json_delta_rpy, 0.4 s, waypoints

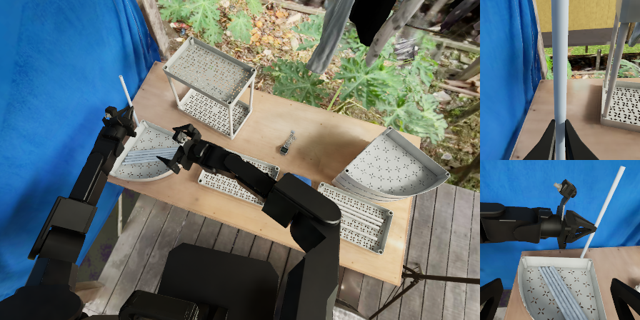R 460 198 268, 20 95 -22, 98 -20 0, 98. L 588 398 193, 98 -2 -18, -3 -100 -9, 8. Camera 191 -90 1026, 33 8 -94, 21 -98 -1

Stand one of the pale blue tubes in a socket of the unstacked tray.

{"right": {"position": {"x": 0.1, "y": -0.1, "z": 0.2}, "grip": 1.00}, "left": {"position": {"x": 14.8, "y": 10.7, "z": 2.3}, "rotation": {"roll": -4.0, "pitch": -7.4, "yaw": 4.9}, "grip": 0.00}}
